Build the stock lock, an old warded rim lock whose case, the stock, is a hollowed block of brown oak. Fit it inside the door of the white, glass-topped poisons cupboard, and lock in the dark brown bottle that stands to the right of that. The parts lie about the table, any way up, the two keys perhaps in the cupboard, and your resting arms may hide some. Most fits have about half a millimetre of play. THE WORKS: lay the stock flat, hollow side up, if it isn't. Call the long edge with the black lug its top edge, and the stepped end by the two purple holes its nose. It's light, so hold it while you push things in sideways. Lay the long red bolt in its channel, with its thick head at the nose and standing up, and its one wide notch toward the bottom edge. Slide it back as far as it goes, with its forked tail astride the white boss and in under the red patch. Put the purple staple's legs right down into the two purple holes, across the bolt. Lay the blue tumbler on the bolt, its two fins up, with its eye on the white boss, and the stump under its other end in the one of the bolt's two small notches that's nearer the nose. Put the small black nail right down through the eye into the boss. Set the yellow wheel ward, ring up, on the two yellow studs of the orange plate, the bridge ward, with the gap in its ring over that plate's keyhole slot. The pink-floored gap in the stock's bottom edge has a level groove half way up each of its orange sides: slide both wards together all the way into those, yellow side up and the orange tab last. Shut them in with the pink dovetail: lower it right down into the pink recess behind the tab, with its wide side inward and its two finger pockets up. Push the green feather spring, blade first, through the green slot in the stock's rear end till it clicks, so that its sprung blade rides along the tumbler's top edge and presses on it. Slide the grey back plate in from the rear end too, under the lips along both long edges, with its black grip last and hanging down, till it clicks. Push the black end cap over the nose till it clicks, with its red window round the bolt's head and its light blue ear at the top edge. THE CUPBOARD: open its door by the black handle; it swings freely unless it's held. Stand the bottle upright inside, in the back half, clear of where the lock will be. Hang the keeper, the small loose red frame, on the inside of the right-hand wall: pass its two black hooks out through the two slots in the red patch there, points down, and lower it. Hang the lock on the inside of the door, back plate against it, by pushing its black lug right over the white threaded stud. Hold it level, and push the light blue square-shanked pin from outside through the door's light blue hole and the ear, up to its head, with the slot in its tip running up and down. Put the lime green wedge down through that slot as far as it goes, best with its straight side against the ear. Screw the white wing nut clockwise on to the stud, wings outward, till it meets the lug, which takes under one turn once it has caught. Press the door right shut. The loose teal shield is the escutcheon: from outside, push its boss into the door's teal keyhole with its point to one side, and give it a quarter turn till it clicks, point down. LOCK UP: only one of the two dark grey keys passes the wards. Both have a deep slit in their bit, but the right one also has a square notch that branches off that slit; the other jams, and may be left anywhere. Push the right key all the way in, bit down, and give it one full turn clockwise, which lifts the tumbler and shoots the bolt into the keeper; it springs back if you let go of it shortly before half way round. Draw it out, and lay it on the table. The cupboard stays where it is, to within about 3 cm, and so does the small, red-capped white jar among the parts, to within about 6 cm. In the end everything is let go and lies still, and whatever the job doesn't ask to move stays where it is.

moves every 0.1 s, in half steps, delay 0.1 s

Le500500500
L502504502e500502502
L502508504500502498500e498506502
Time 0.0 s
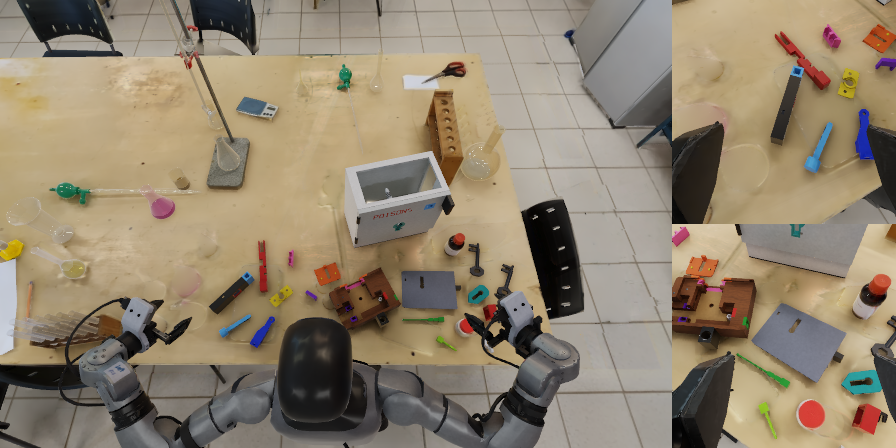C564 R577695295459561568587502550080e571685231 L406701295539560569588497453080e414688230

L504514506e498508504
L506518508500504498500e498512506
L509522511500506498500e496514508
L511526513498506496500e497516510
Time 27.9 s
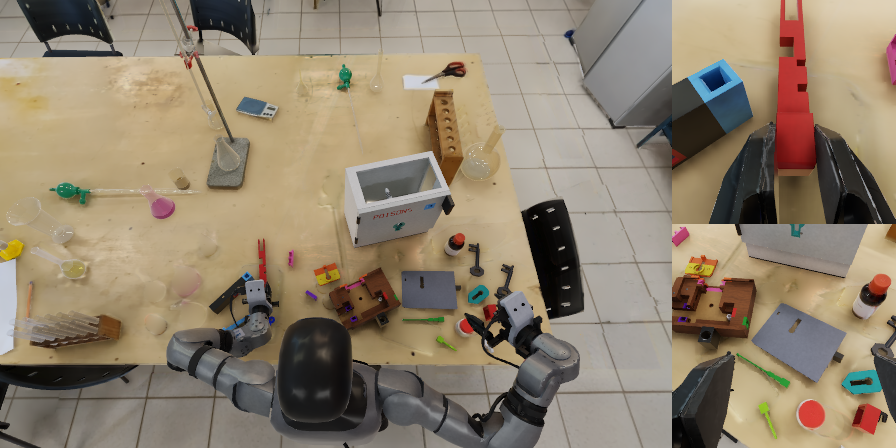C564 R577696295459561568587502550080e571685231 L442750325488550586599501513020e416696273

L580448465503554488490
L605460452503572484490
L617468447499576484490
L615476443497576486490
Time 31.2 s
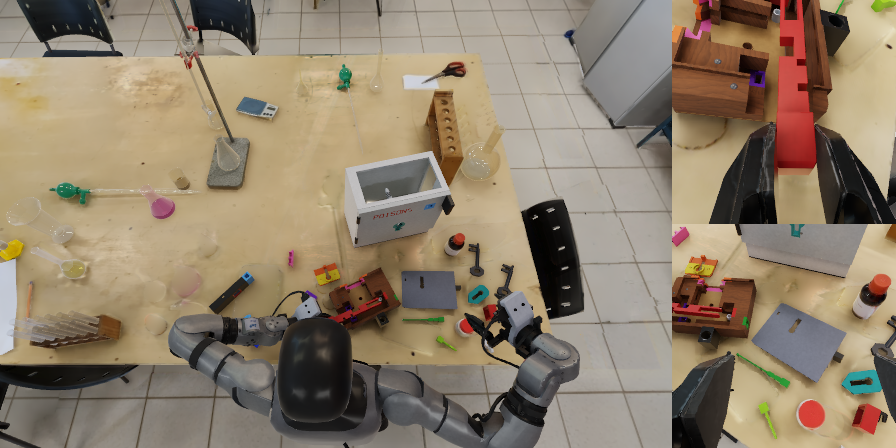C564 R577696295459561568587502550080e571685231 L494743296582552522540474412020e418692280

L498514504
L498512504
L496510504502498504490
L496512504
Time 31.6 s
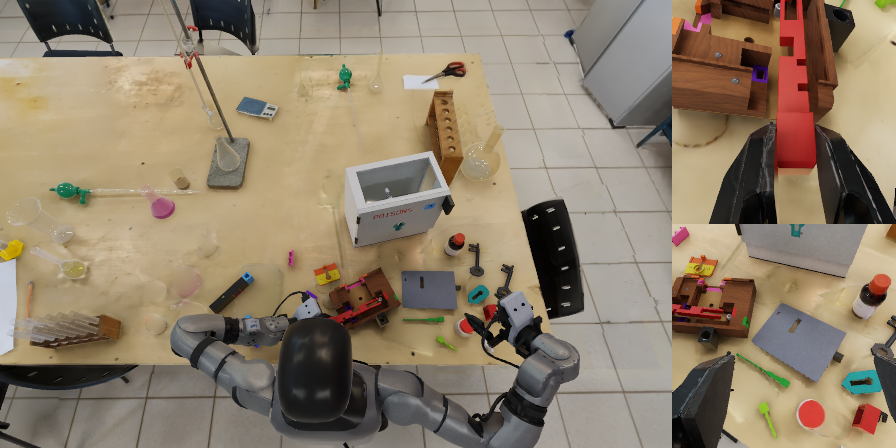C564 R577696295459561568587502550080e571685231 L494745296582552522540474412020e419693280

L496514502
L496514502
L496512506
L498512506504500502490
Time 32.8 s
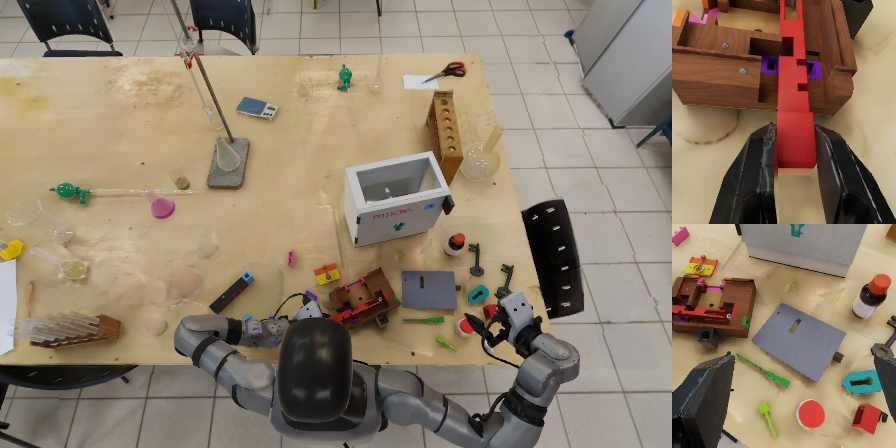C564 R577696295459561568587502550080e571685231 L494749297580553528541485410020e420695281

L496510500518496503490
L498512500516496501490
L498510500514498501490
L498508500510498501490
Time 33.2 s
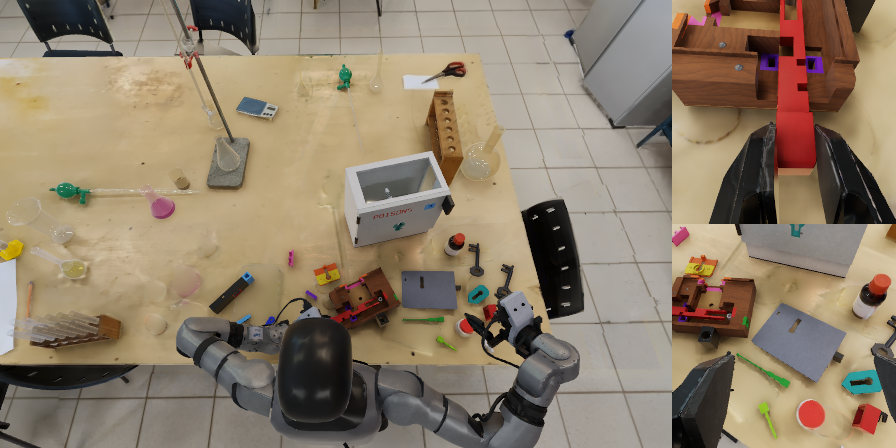C564 R577696295459561568587502550080e571685231 L494750296579551534542494410020e420698281

L498508500508500504490
L500508498506500504490
L498506498
L496504498
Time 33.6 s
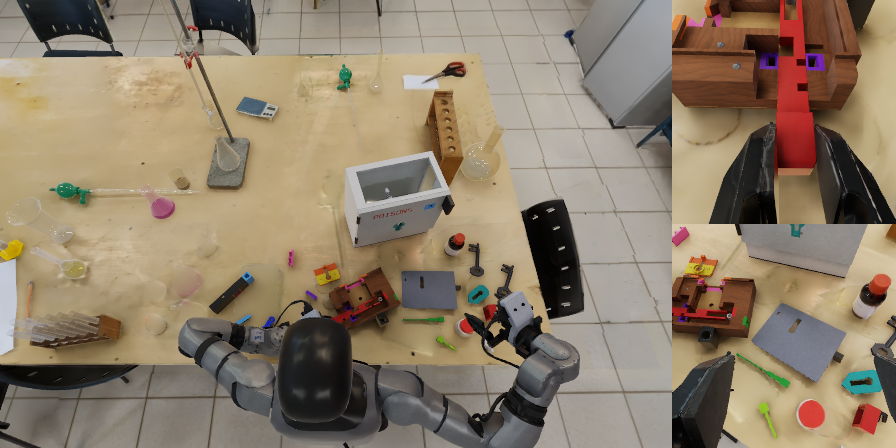C564 R577696295459561568587502550080e571685231 L494751296579550536543498410020e420699281

L496504498
L498504498
L498504498
L498504498
hold
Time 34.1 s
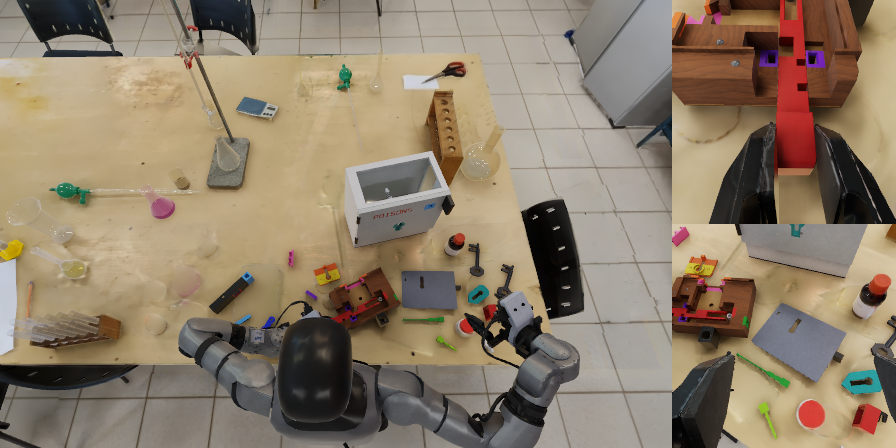C564 R577696295459561568587502550080e571685231 L494751296578551536543499410020e421699281

hold
L500500500500500500514
L500500500500500500513
L500500500500500500510
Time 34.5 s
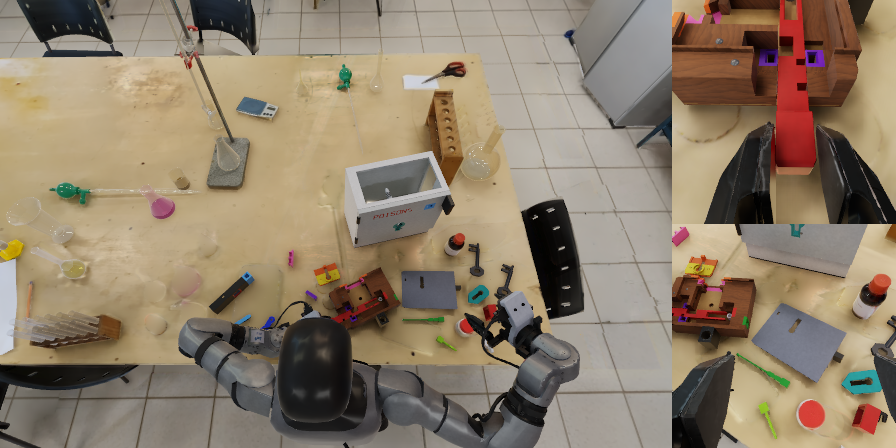C564 R577696295459561568587502550080e571685231 L494751296578551536543499410027e421699281

hold
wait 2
L494498498
L488498495
L483498491
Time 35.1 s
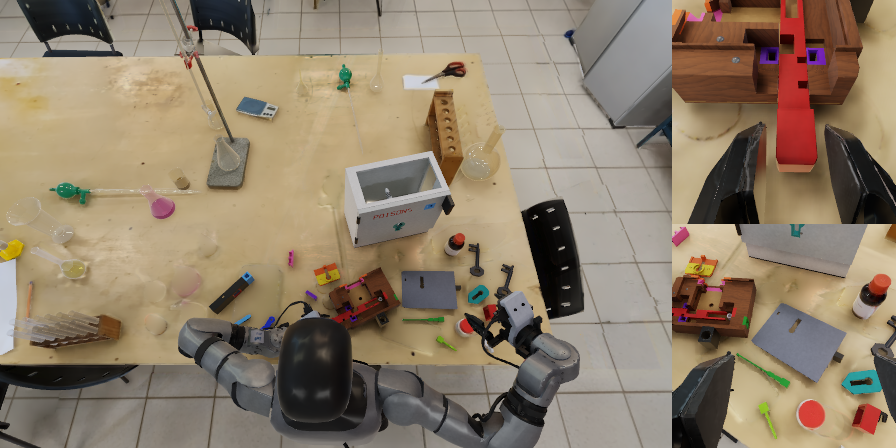C564 R577696295459561568587502550080e571685231 L493752296578551537543500410032e420699280

L483498489
L483496489
L483496489
L483496489
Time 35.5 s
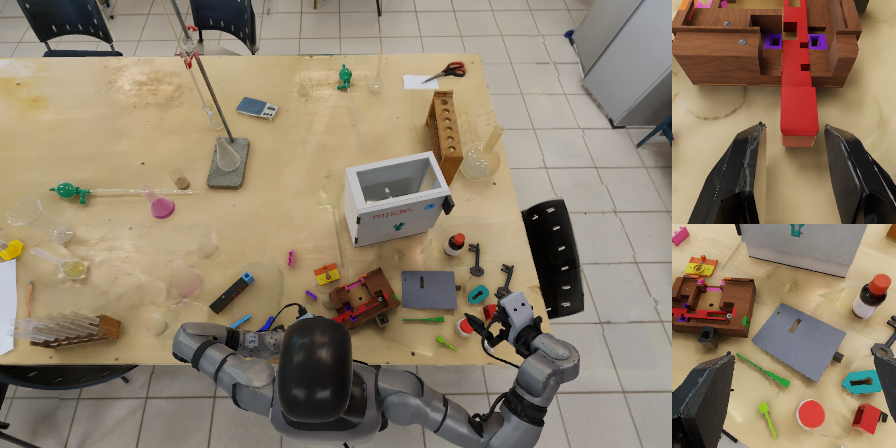C564 R577696295459561568587502550080e571685231 L490752295578551537543500410032e418698278

L483498489
L489498491
L496498494
hold
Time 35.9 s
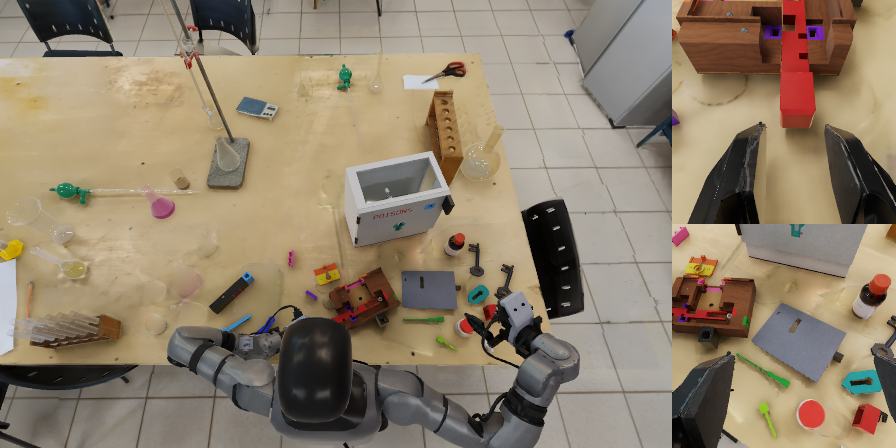C564 R577696295459561568587502550080e571685231 L487751293578551537543500410032e417696276

hold
hold
L500500498500500500479
L500500498500500500479
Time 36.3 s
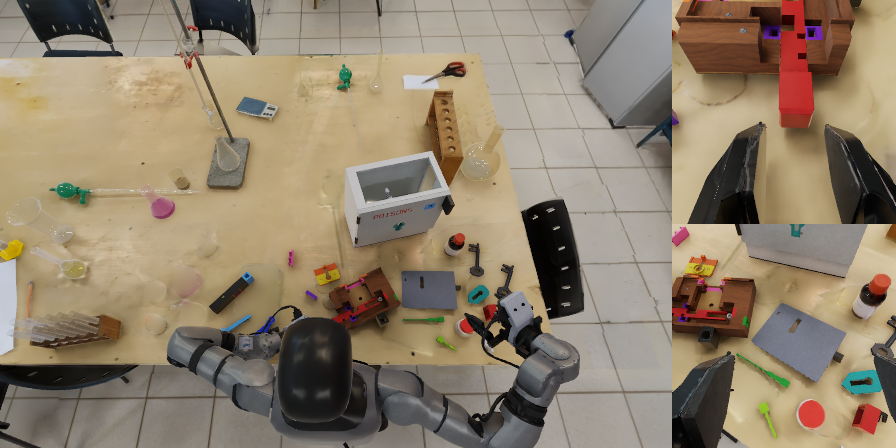C564 R577696295459561568587502550080e571685231 L487751293578551537543500410028e417696276

L500500498500500500488
hold
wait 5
L510500505
L519500511
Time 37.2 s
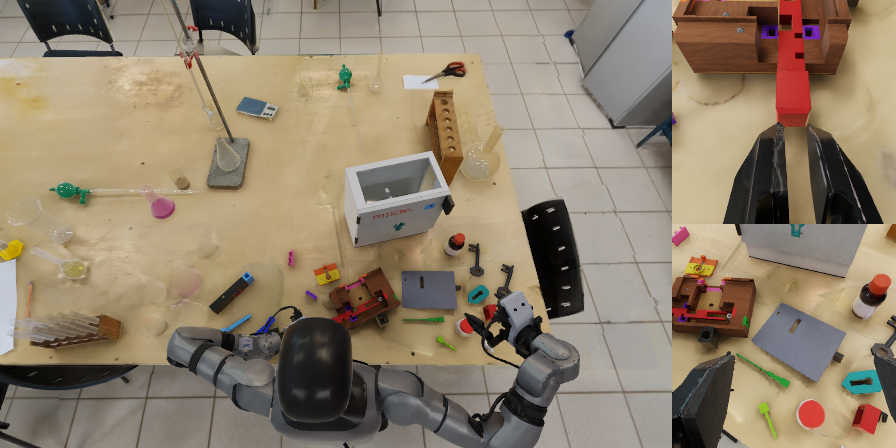C564 R577696295459561568587502550080e571685231 L488751293578551536542500409012e417697276

L527500514
L527496520
L529494522
L530494524
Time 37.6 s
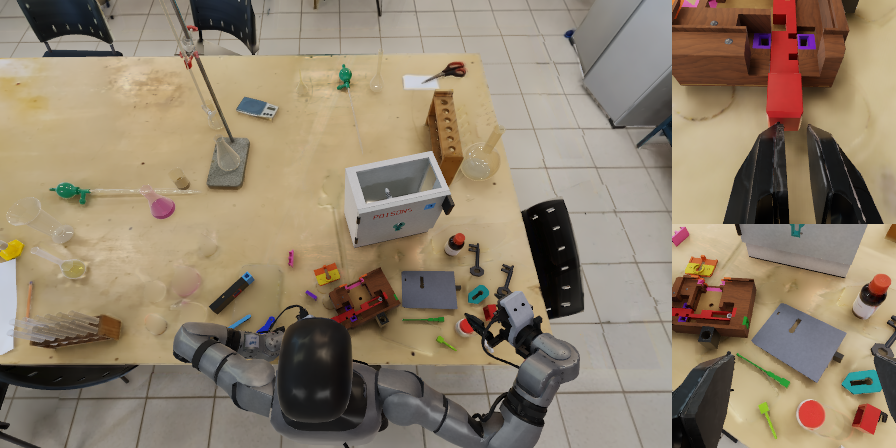C564 R577696295459561568587502550080e571685231 L492752294578551535542499409012e419699279

L530494524
L528496526
L521496523
L517496521
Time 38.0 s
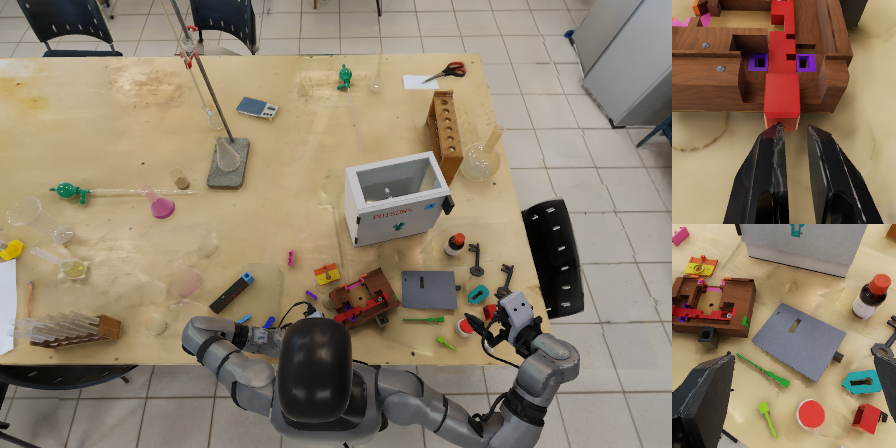C564 R577696295459561568587502550080e571685231 L497752295579551535542498409012e422701282

L511494519
L511494517
L507492514
L505492514
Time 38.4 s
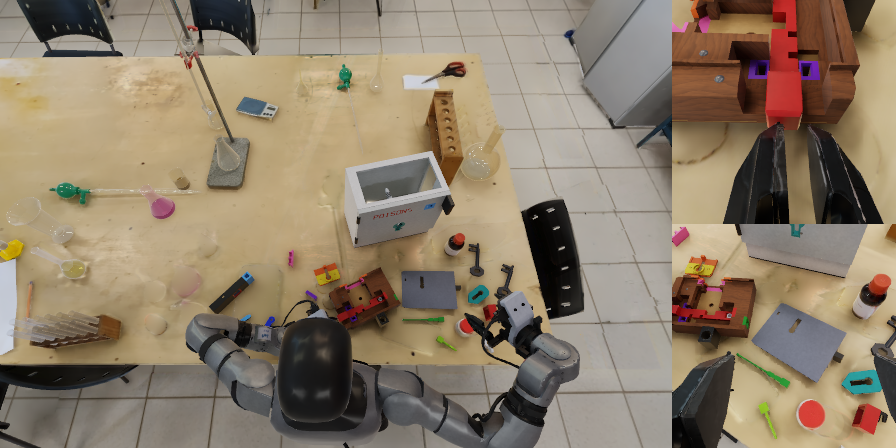C564 R577696295459561568587502550080e571685231 L498752296578551535542498409012e423701283

L505492514
L505492512
L503492512
L503494510
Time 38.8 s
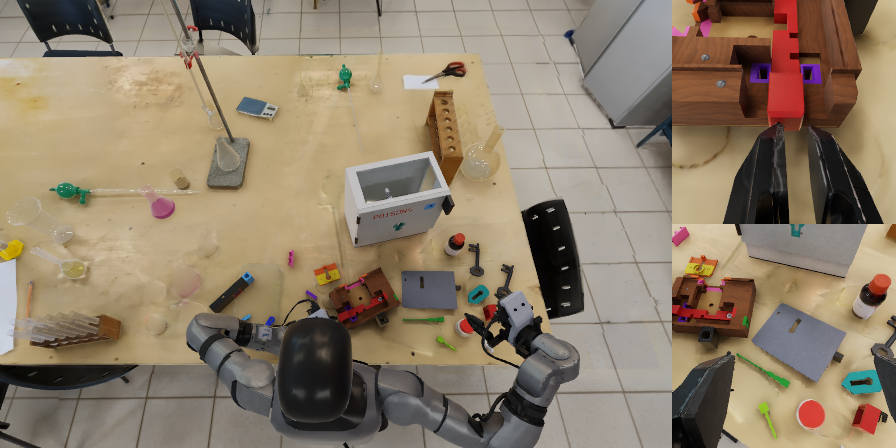C564 R577696295459561568587502550080e571685231 L498752297578551536542499409012e424701284

L502496506
L502498504
L502498502
hold
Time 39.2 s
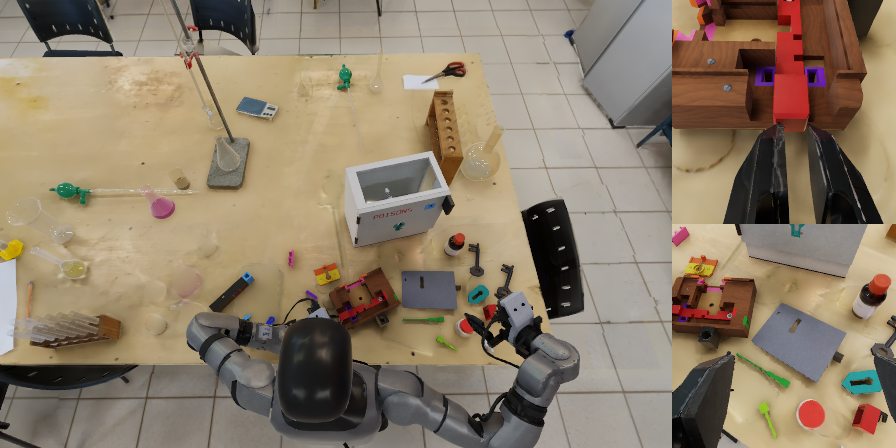C564 R577696295459561568587502550080e571685231 L498751298578551536542500409012e423701284

hold
L496494498
L492492496
L473484486
L456480475
L460472496493502510500
L469470522487504523500
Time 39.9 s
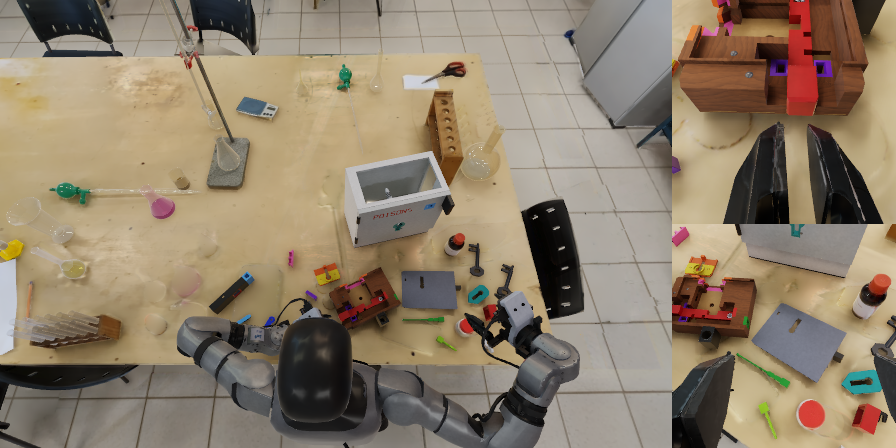C564 R577696295459561568587502550080e571685231 L493748298577551538544501410012e420696281

L487480547480502533500
L494492558474498538500
L496502540478496527500
L491506525485494517500
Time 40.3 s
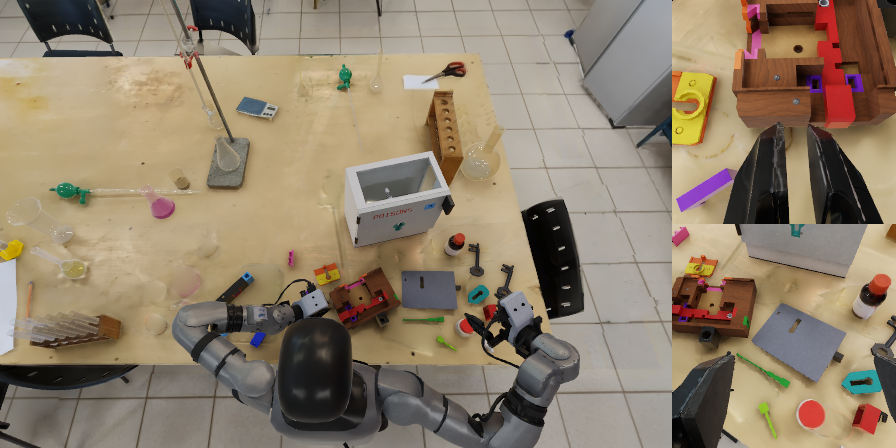C564 R577696295459561568587502550080e571685231 L492742307568565532541502409012e422686285

L490508509492496508500
L496504506
L496502504
L496502504
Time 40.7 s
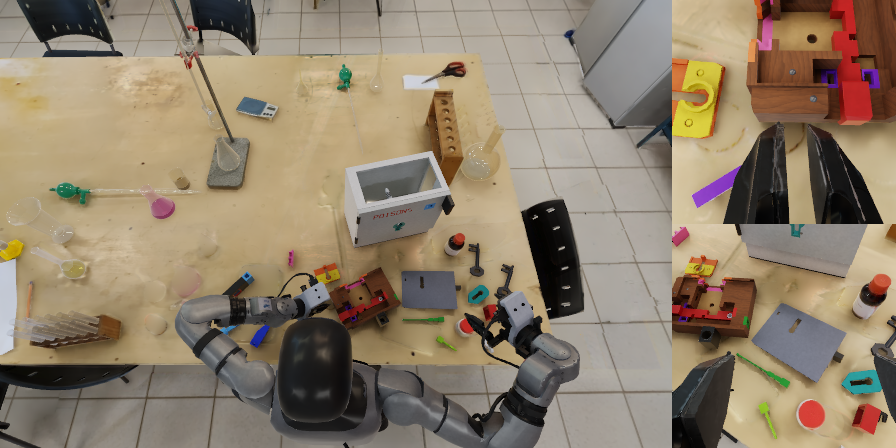C564 R577696295459561568587502550080e571685231 L491743308564571530542500409012e423685287

L496502504
L496502504
L496500502
L498500502
hold
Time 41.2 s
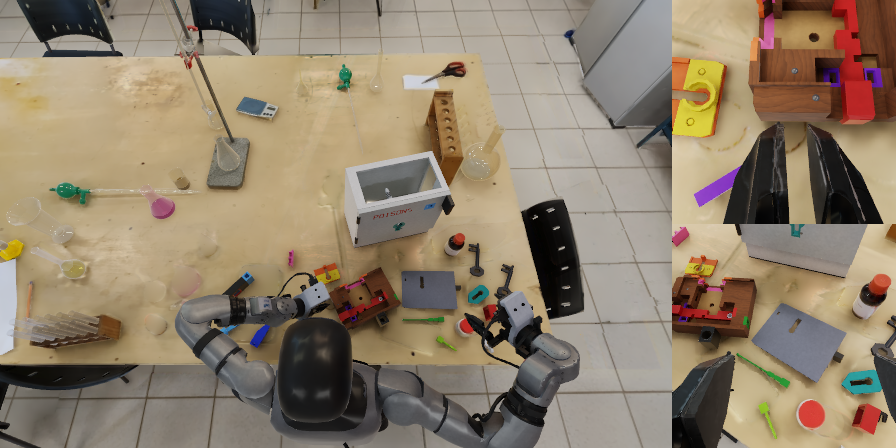C564 R577696295459561568587502550080e571685231 L491743309564571530542500409012e423685287

hold
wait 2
L500500500500500500540
L500500500500500500540
L500500500500500500536
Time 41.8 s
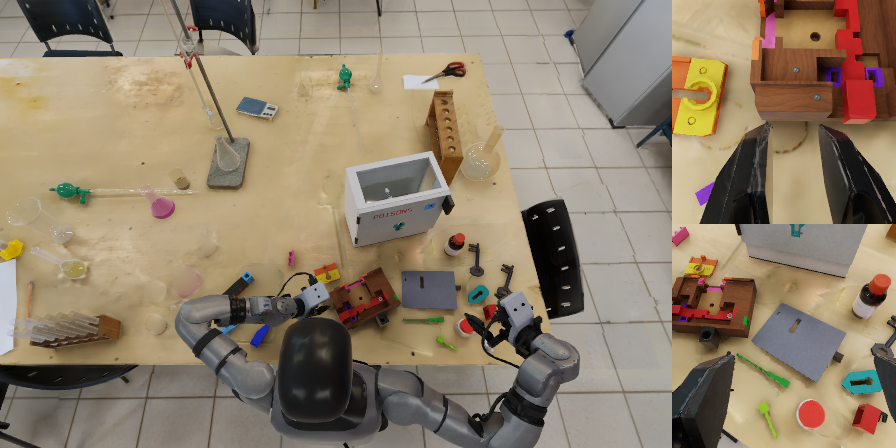C564 R577696295459561568587502550080e571685231 L491743309564571530543500410035e423685287

L500500500500500500516
L500500500500500500506
hold
hold
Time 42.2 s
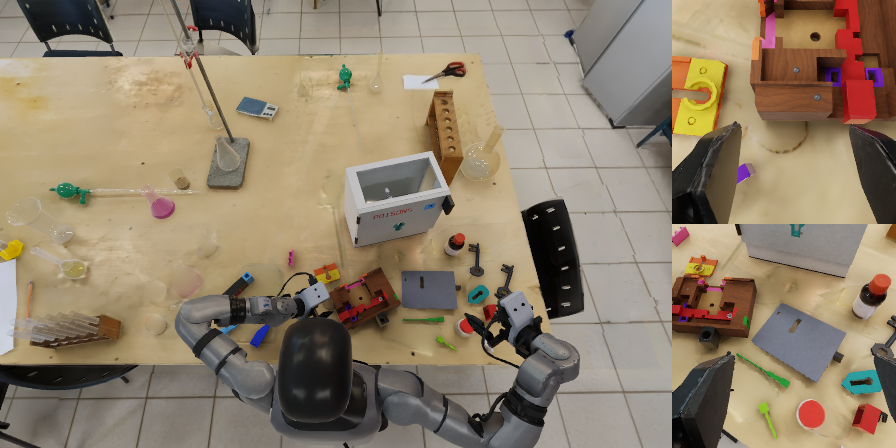C564 R577696295459561568587502550080e571685231 L491743309564571530543500410060e424685287

hold
L508508504
L516516507
L523524511
L521528511
L517528509
